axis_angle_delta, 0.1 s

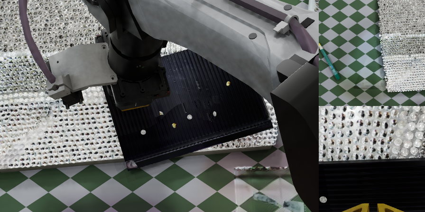R 291 55 68, -4 13 -99, 96 28 0, 5. L 267 278 318, 46 2 -89, 2 -100 -1, 94. Camera 8 5 718, 38 1 -93, 0 -100 -1

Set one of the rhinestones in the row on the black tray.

right position: 0.0 0.2 -1.1; rotation: 0.35 0.61 0.71 1.6; gripper: 0.2
left position: 0.0 0.0 0.0; rotation: 0.14 -0.99 -0.01 0.1
